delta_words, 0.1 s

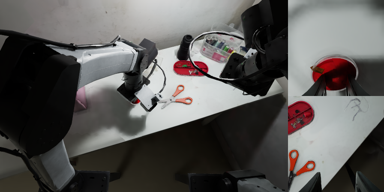R 248 381 225, 21 91 35, 86 0 -52, 40. L -46 550 256, -4 100 0, -66 -3 -75, 26. Camera 569, -2 91 42, 100 2 0

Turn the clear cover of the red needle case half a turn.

R right 0 tipaway 0 open 1 L right 1 up 18 near 2 tipnear 1 cw 1 tipright 2 close 1
